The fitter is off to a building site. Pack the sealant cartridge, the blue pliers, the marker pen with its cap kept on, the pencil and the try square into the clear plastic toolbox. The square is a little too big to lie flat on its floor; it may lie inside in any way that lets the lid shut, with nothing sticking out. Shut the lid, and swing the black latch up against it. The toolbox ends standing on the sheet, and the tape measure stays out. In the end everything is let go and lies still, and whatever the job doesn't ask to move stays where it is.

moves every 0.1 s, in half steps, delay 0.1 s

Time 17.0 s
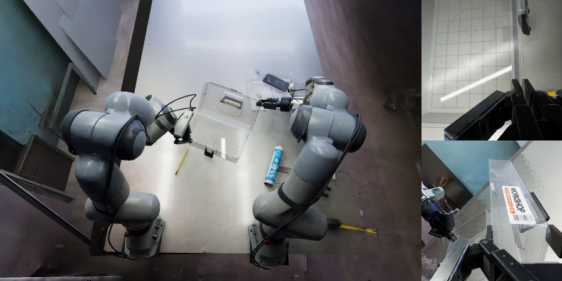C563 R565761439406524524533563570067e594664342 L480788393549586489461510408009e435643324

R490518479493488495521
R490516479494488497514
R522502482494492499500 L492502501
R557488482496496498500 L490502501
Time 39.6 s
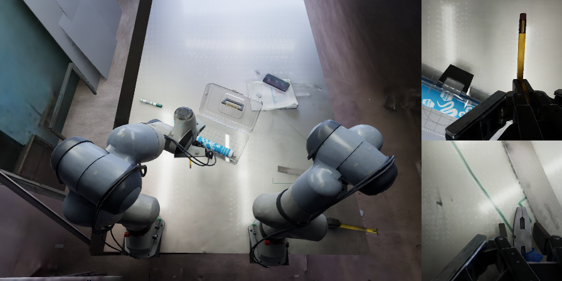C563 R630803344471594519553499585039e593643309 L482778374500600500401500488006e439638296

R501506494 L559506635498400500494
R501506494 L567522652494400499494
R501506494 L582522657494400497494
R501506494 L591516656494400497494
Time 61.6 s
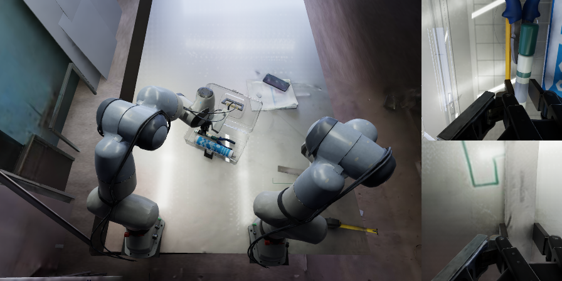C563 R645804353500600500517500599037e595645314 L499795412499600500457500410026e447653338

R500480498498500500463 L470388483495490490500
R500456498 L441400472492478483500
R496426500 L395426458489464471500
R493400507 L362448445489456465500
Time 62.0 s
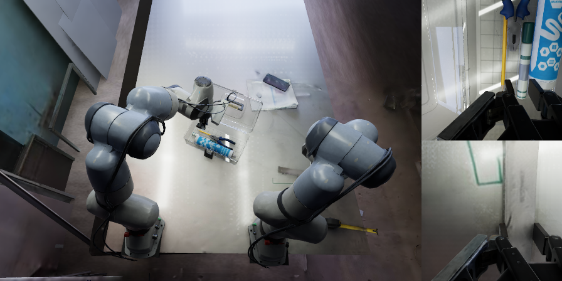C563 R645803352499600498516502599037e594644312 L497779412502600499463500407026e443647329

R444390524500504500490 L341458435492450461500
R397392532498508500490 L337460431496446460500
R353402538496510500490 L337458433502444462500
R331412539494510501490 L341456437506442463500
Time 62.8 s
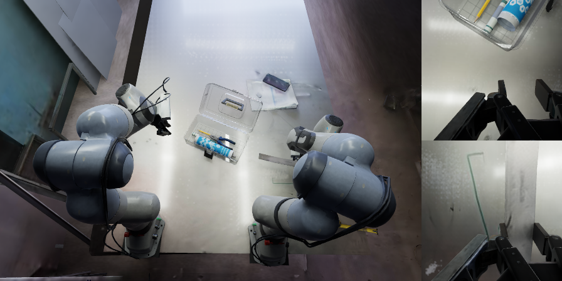C563 R612780359494599488520513597037e579637286 L452767398539592504517497401046e430637300

R333450536492512503490 L445476471510476483500
R329456537492512503490 L476484482509486489500
R331464539490512503490 L495492490507494493500
R331468542490514503490 L500496496506496495500
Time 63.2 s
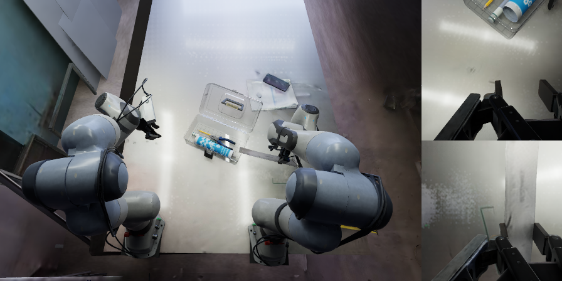C563 R587774362491598483523519595037e575637281 L443764393544589511528498404050e429637291

R332470546490514503490 L498496498506496495500
R330474549488514503490 L498496498506496495500
R328476553488512503490 L498498496506498495500
R327478555486512503490 L494498497
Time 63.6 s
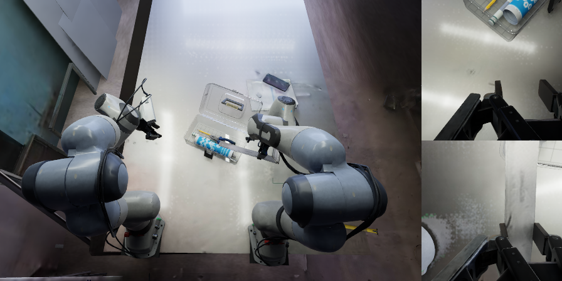C563 R561769366487597479527524593037e572637282 L443763393546588512529498404050e429637290

R325478557484514504490 L492498499
R325476559484514504490 L492498501
R325474559482514506490 L496498502
R323472559482514506490
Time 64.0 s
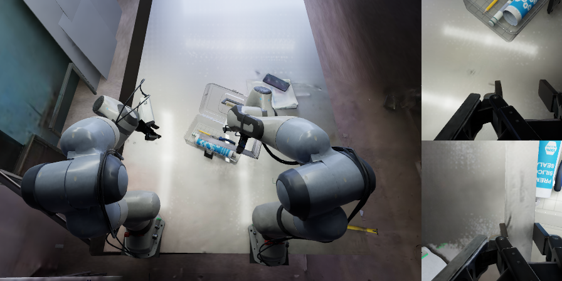C563 R536764371483595474530530591037e570637290 L443763393547587514529500404050e429637289

R358498552486512503490
R392526545488510503490
R435532530492508501490
R464528524494508501490
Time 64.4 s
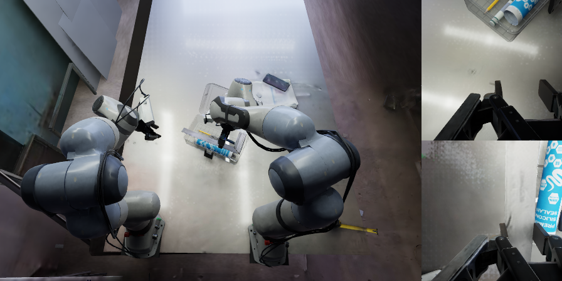C563 R517763376480593469531536588037e566639300 L442763393547587514530500404050e429637289

R478516522498508498490
R480504522502508498490
R482500522502508498490
R482500520502508498490
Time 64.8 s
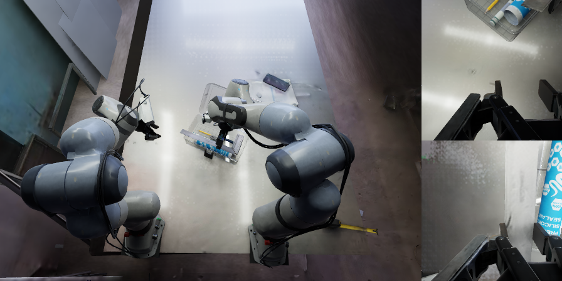C563 R516766376480592466531539587037e565640305 L442763393547587515530500404050e429637289

R484502518502506500490
R487506511
R492508505
R496506500
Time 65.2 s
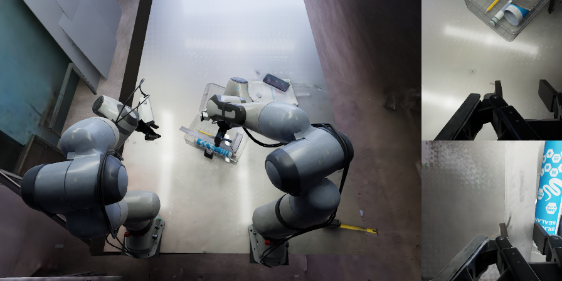C563 R514765379479592468534537586037e565640305 L442763393547587515530500404050e429637289

hold
hold
hold
hold
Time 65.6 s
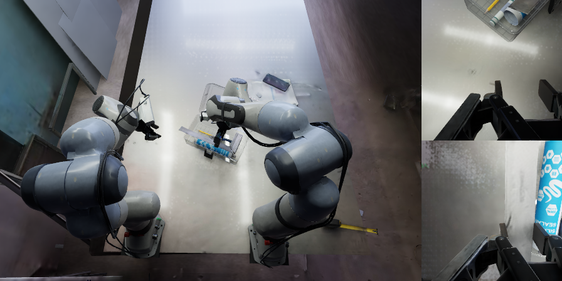C563 R513766379479592468534538586037e565640307 L443763393547587514529500404050e429637289

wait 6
R502522502
R503548506
R507572511
R511592513500500502490
R515594513
R521586514
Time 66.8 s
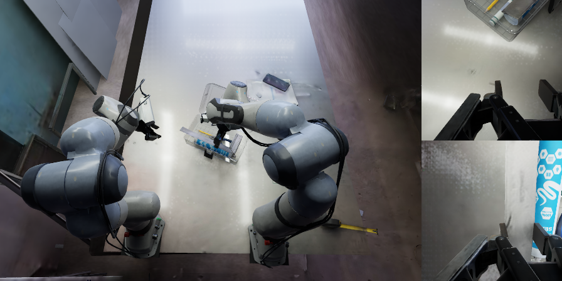C563 R514773381479593469536537586037e564642311 L443763393547587514529500404050e429637289

R529566507
R534548503
R540532496
R543524490
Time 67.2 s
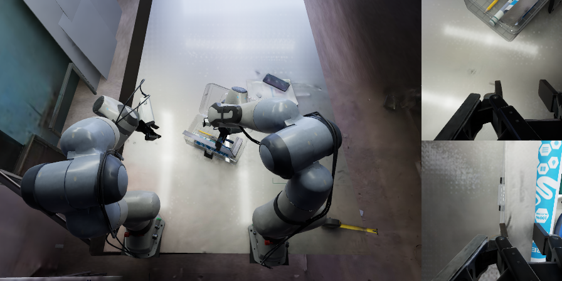C563 R516783382478592469536537586037e564644317 L443763393547587514529500404050e429637289

R545518484
R544514480
R532512483
R525512486500496498490
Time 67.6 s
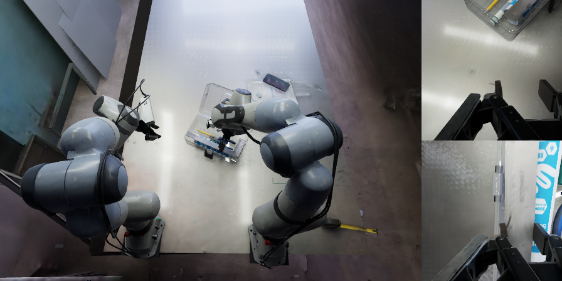C563 R520785381478592468536538585037e564644318 L443763393547587514529500404050e429637289

R521516486497496494490
R517520488497496490490
R515524489495496488490
R511528491495496486490
R511526493495496486490
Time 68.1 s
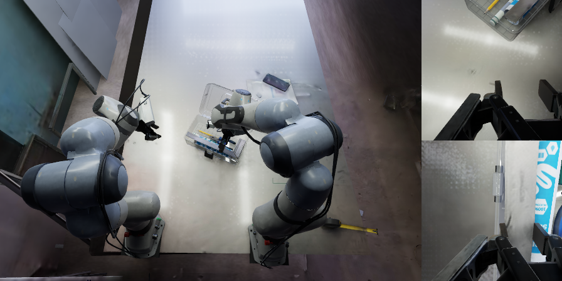C563 R520785381478592468536538585037e564645318 L443763393547587514529500404050e429637289

R514524495495496488490
R514520495497498490490
R516518496497498492490
R516516496497498492490
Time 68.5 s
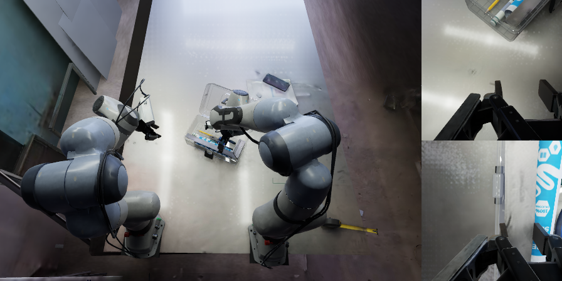C563 R519787380480592467537538585037e563645319 L443763393547587514529500404050e429637289

R516514496497496492490
R516514496497496494490
R514512495
R512510495
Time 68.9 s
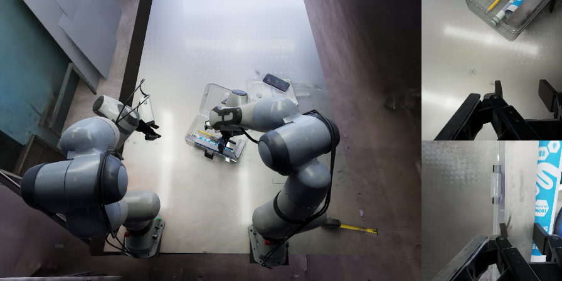C563 R520787380482593467537537585037e563646320 L443763393547587514529500404050e429637289

R512510495
R512510495
R512510495
R512510495
R512510495
R512508495
R512508495
R512508495
R512508495
R508506497498498498514
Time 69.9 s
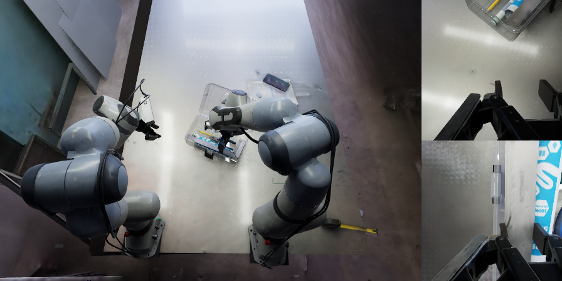C563 R520787380483593467537537585037e563646320 L443763393547587514529500404050e429637289

R504504498498498498509
R504504498498498498509
R502502498
R501472506
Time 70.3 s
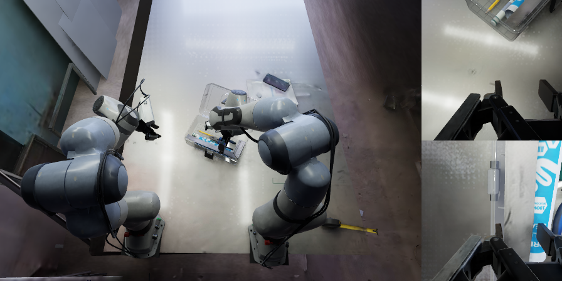C563 R521788380485593466537537585047e563646321 L443763393547587514529500404050e429637289

R502446516
R524422522501506512500
R547402526504510522500
R590404515508518541500
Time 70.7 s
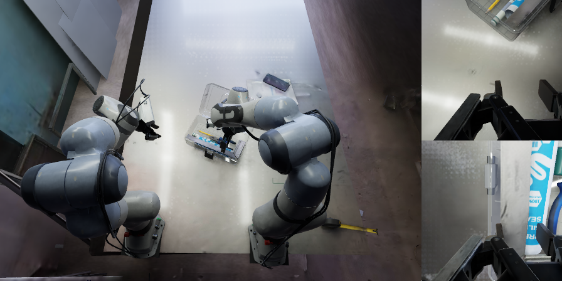C563 R524785382485592465537538584046e565645320 L443763393547587514529500404050e429637289

R621410502512526559500
R641420502515532569500
R649426506517536573500
R634424531519538572500
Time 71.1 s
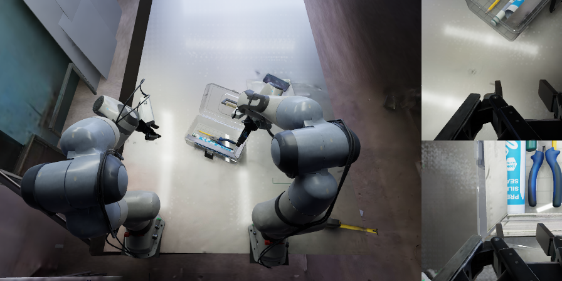C563 R544776385459586470538546580046e572642314 L443763393547587514529500404050e429637289

R618422559519540571500
R598422597521540568500
R585428630521540566500
R574444662521540566540
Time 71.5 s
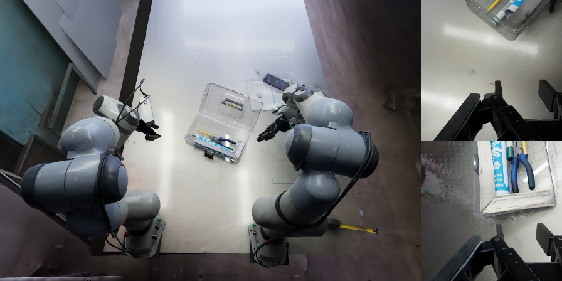C563 R567766389429569486539555574046e582643314 L443763393547587514529500404050e429637289

R570460678519540567540
R563476689520542564540
R559484695520542562528
R522492665519534548516
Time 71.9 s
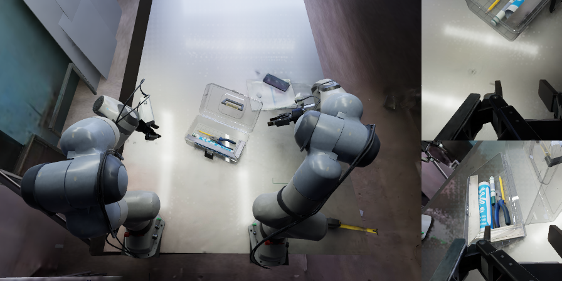C563 R578761410411545507537563568078e592652327 L443763393547587514529500404050e429637289

R487494634520524536500
R471484591518514522500
R472468563517508514500
R484456546517506508500
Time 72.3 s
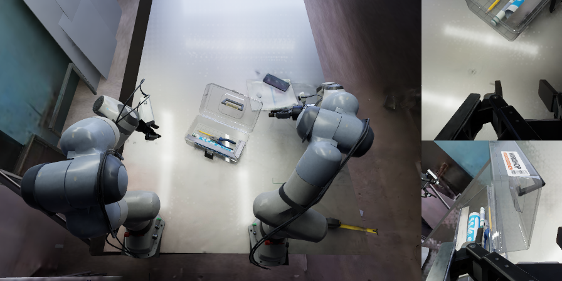C563 R579766425406531517534568565088e599663339 L443763393547587514529500404050e429637289

R496452539517508506500
R498454536517508506500
R497456532515508509500
R496462524513508507500
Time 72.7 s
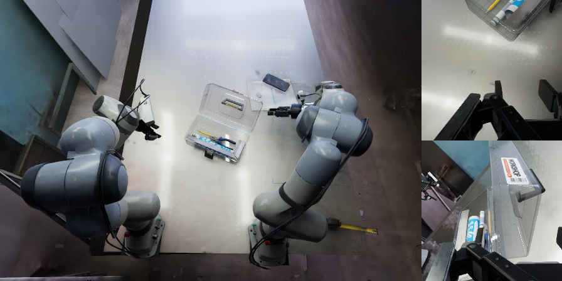C563 R578765427406529518534567566088e599663339 L443763393547587514529500404050e429637289

R497472514511506505500
R501482506506504501500
R500490498
R499498494
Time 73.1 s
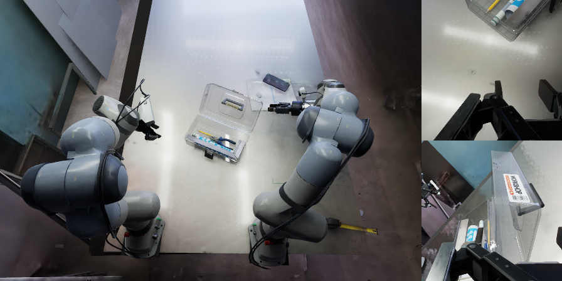C563 R578761431406526521534565569088e599663339 L443763393547587514529500404050e429637289

R497502494
R495504494
R498504496
hold
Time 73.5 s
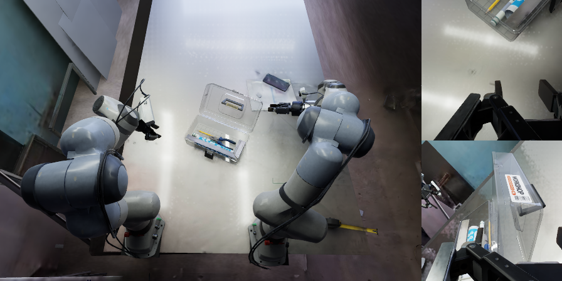C563 R578760430406526522534565569088e599662338 L443763393547587514529500404050e429637289

hold
R500502504
R502502504
R500504504
R500504502
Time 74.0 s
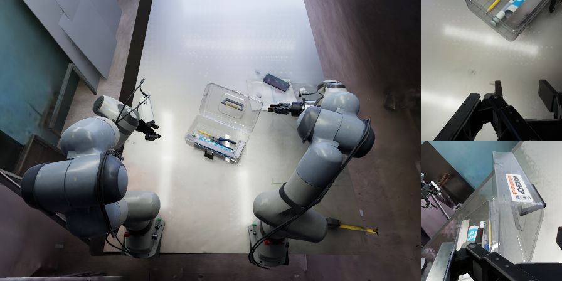C563 R578760430406526522534565568088e599662338 L443763393547587514529500404050e429637289

hold
hold
hold
R485508510500498500500
R472514519498498502500
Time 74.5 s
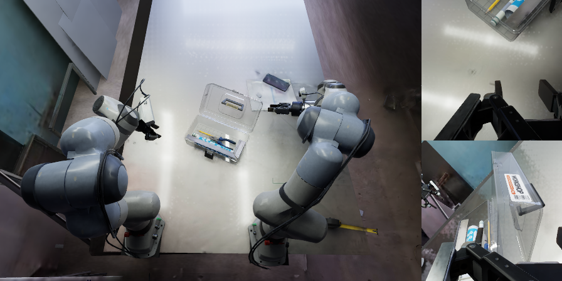C563 R578760430406526522534564568088e599662338 L443763393547587514529500404050e429637289

R456518524
R446526525
R444530522
R446532519
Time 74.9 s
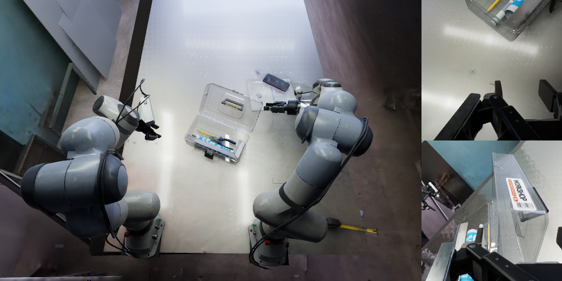C563 R571761432406526522534564569088e597662339 L443763393547587514529500404050e429637289

R465524513
R487518509
R501512506498498500460
R509510505498498502460
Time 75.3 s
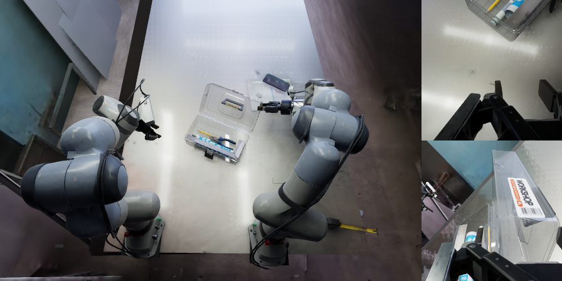C563 R565763434406526521533564569087e595662340 L443763393547587514529500404050e429637289

R507510505498498502460
R504508504498498502460
R497486486517498492460
R489464469537498484460
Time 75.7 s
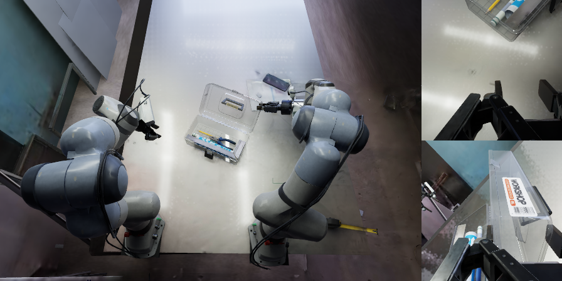C563 R566763434406527522534564569067e595661339 L443763393547587514529500404050e429637289

R478442444560498472460
R466426423577498462490
R458424402584500456490
R453428390586502453490
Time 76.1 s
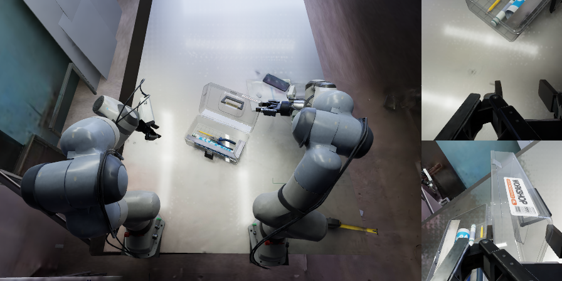C563 R564759430408529527538546580067e592655333 L443763393547587514529500404050e429637289

R448444382586502453490
R446458379584502456490
R444476377582502456490
R444490377582502458490
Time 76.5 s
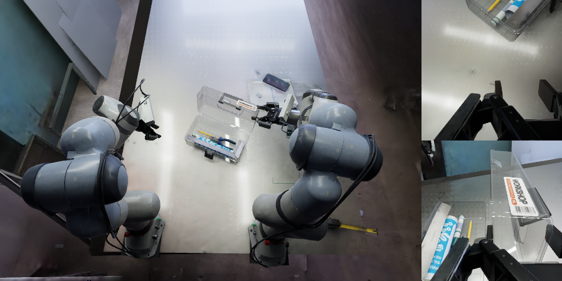C563 R557750415415533541543498590067e583642311 L443763393547587514529500404050e429637289

R447504385577502460490
R449514392569502463490
R465512425544502474490
R477508454523500484490
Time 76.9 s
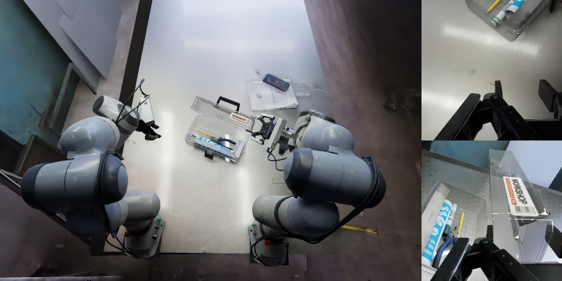C563 R549749398422528556538450577067e575637292 L443763393547587514529500404050e429637289

R488502477507498491521
R491498489502498496521
R491498493502496496521
R491496495502496496515
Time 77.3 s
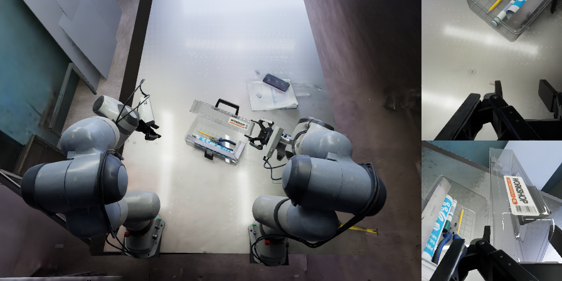C563 R548751394424527559537444574079e574637288 L443763393547587514529500404050e429637289

R516482480
R545472464
R579462448500500500500
R609452439494504505500
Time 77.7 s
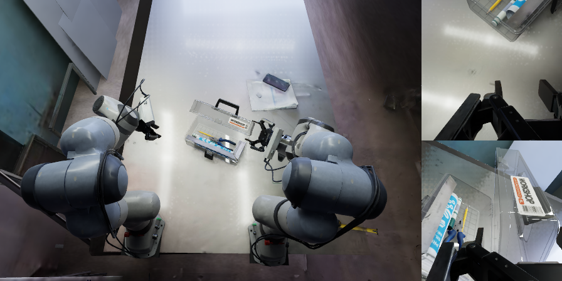C563 R550751391423530557533442575088e574637286 L443763393547587514529500404050e429637289

R613448501471508513500
R605448564450512519500
R580436619428508521468
R565430648418504520468
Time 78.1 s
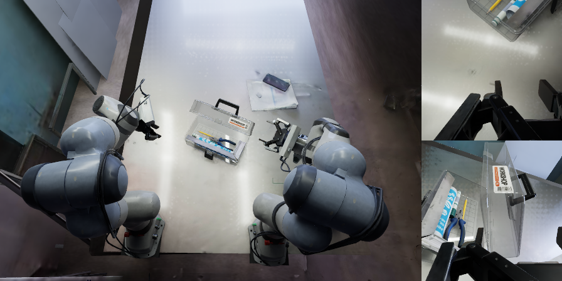C563 R565744390425535557540455580087e573637279 L443763393547587514529500404050e429637289

R546456622433502513469
R511452617429500513486
R482448606421498516500
R440464606409496517500
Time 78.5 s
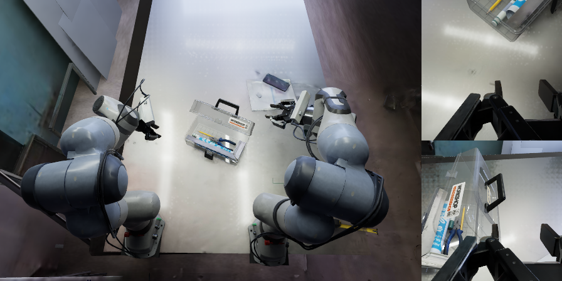C563 R570731407424547545544487589056e575637286 L443763393547587514529500404050e429637289

R406482612401492520500
R382528608401490520500
R371572603403488519500
R401604574423488517500
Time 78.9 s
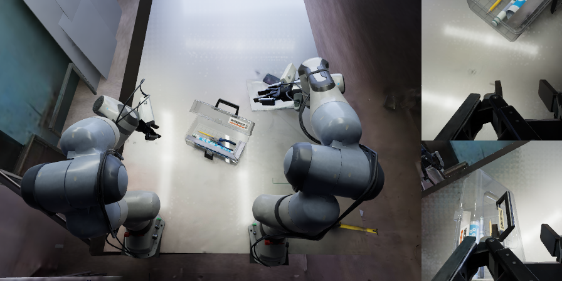C563 R553724420419555521543530585056e577639300 L443763393547587514529500404050e429637289

R430616545441490514500
R474590523463492510500
R503554510476494506500
R517520506484496504500
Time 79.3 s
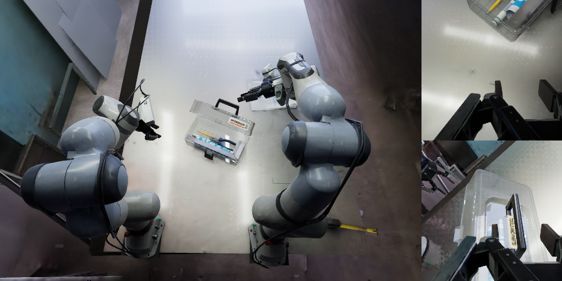C563 R539738426415553504537553577056e580644319 L443763393547587514529500404050e429637289

R520502504488498501500
R520500502488498501500
R520506498488498501500
R518510500490498501500
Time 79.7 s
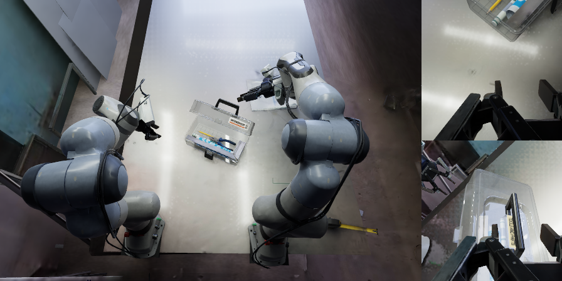C563 R539737427415553502536555575056e580645321 L443763393547587514529500404050e429637289

R514512503494498501500
R507514505
R501510506
R496506504
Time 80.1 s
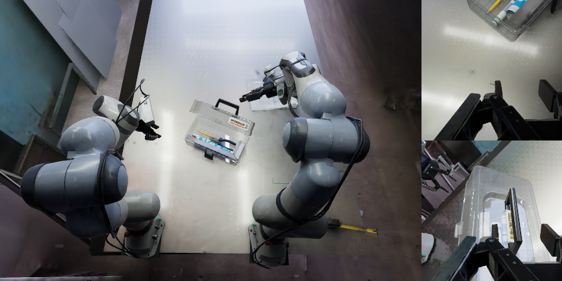C563 R541739426415553500536557574056e581646322 L443763393547587514529500404050e429637289

R496500500
R498496498
R498494496
R498496496
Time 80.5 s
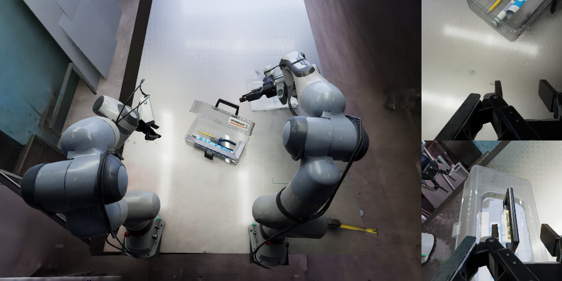C563 R541739427415552499535558574056e582647324 L443763393547587514529500404050e429637289

R498496496
R498496496
R498496496
R498496496
R500496496
R500498496
hold
R502502496
R502504496
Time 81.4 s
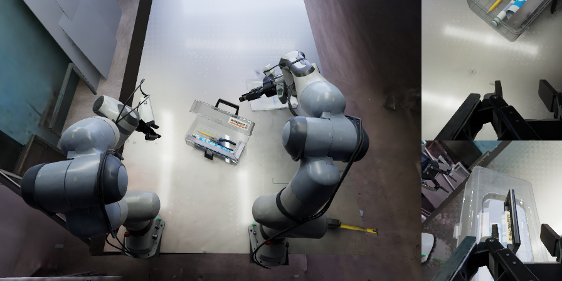C563 R541738427415553499535557574056e581647323 L443763393547587514529500404050e429637289

R502504496
R502504496
R502502498
hold
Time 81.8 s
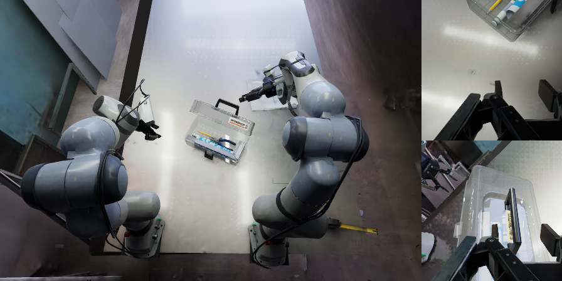C563 R541739427415553499535558574056e581647323 L443763393547587514529500404050e429637289

hold
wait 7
R490520497490500505500
R483540494483502510500
R475554486481502510500
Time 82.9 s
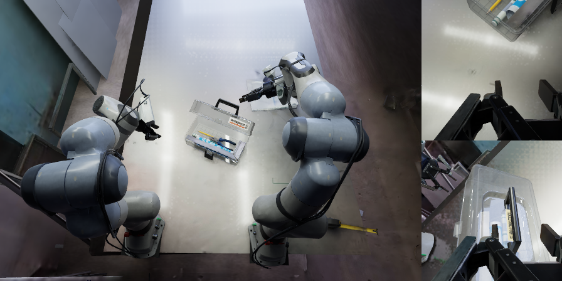C563 R541740426415553499536558573056e581647323 L443763393547587514529500404050e429637289

R466562485481500512500
R460560484487500511500
R456554484493500511500
R463534496497502508460
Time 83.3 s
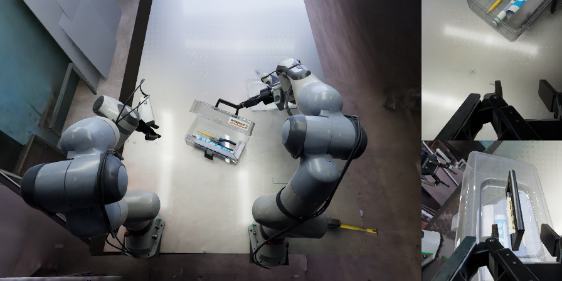C563 R539748421414551495534565568056e582648326 L443763393547587514529500404050e429637289

R474516505501502508460
R481504512503502508460
R485500515505502508461
R485500515505502508476
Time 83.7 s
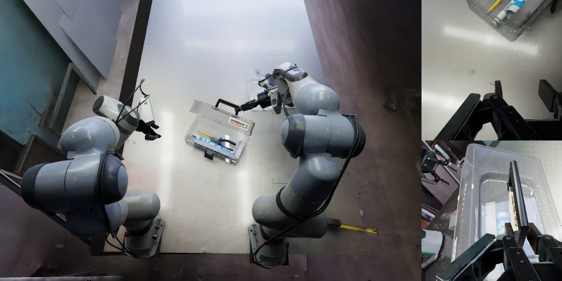C563 R537751419414551493534567566019e581649326 L443763393547587514529500404050e429637289

R485500515505502508486
R473492491520502500489
R465488467535500491489
R453492432548500479489
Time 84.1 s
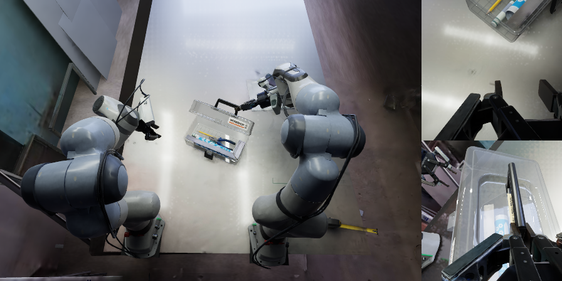C563 R535751420413550497534563569011e581648325 L443763393547587514529500404050e429637289

R446498399557500468490
R440514377561500464490
R443528365563500462490
R451542372559500464490
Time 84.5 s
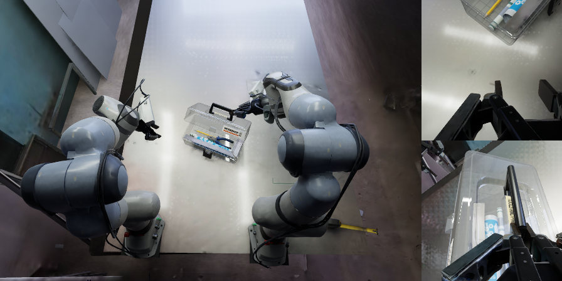C563 R528752412419557514540537584011e575641310 L443763393547587514529500404050e429637289

R463548385557500464490
R478534418542500474490
R491518447528498481490
R499496474515498490490 L515514487502500496500
